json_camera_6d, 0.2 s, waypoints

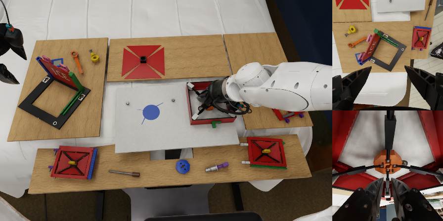R 128 -60 777, -41 5 91, -66 68 -33, 18. L -428 -120 601, 0 44 90, 6 89 -44, 83. Camera 735, 0 -44 -90
{"right": {"position": [0.128, -0.060, 0.777], "rotation": [0.634, 0.735, 0.241, -0.658, 0.676, -0.331], "gripper": 0.018}, "left": {"position": [-0.428, -0.120, 0.601], "rotation": [0.998, -0.052, 0.027, 0.058, 0.895, -0.443], "gripper": 0.083}}

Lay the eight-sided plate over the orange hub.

{"right": {"position": [0.138, -0.056, 0.737], "rotation": [0.632, 0.736, 0.241, -0.660, 0.675, -0.332], "gripper": 0.023}, "left": {"position": [-0.428, -0.119, 0.601], "rotation": [0.999, -0.046, 0.030, 0.054, 0.896, -0.442], "gripper": 0.083}}
